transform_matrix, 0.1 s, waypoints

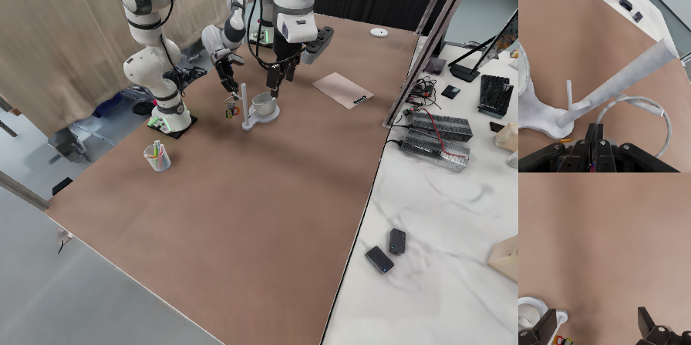R 613 -584 453, -7 1 -100, -4 -100 0, 88. L 273 -357 161, 68 -45 -58, -1 -79 61, 4. Camera 859 -1144 868, -30 51 -81, 87 49 -2
right matrix: 0.997 -0.043 -0.068 0.613 -0.043 -0.999 0.007 -0.584 -0.068 -0.004 -0.998 0.453; gripper: 0.088
left matrix: 0.737 -0.010 0.675 0.273 0.404 -0.794 -0.453 -0.357 0.541 0.607 -0.582 0.161; gripper: 0.004

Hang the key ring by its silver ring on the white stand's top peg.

left matrix: 0.740 -0.005 0.673 0.274 0.406 -0.794 -0.453 -0.355 0.536 0.608 -0.585 0.162; gripper: 0.026
